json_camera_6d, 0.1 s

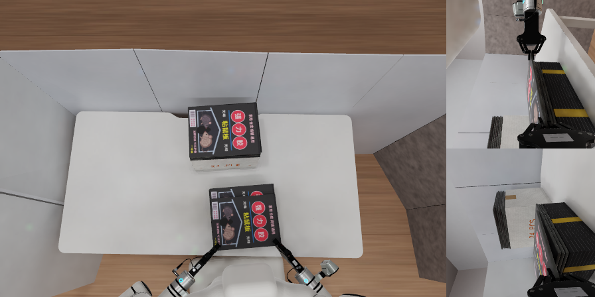R 191 342 1217, -65 -72 24, 1 31 95, 7. L -19 358 1214, 70 -68 22, 1 31 95, 7. Camera 1372, 0 -26 -97
{"right": {"position": [0.191, 0.342, 1.217], "rotation": [0.760, -0.620, 0.196, 0.007, 0.310, 0.951], "gripper": 0.007}, "left": {"position": [-0.019, 0.358, 1.214], "rotation": [0.715, 0.662, -0.225, 0.009, 0.313, 0.950], "gripper": 0.007}}

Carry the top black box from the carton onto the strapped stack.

{"right": {"position": [0.191, 0.342, 1.218], "rotation": [0.760, -0.619, 0.196, 0.007, 0.309, 0.951], "gripper": 0.000}, "left": {"position": [-0.019, 0.358, 1.214], "rotation": [0.715, 0.662, -0.224, 0.009, 0.312, 0.950], "gripper": 0.000}}
